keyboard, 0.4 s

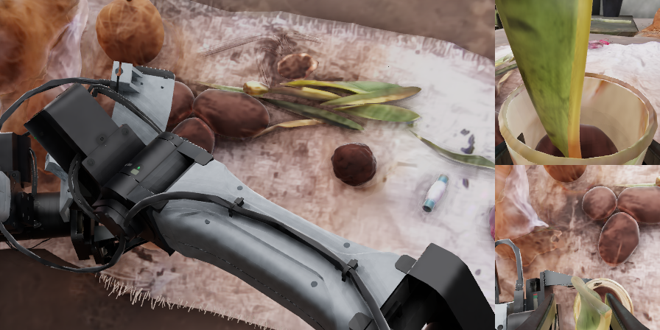R -126 659 416, -13 71 69, 98 20 -3, 33. L -124 783 412, 99 4 10, 10 -1 -99, 68. Camera 841, 0 86 52, 100 0 0

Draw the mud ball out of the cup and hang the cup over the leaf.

R> f1 x9 L> x2
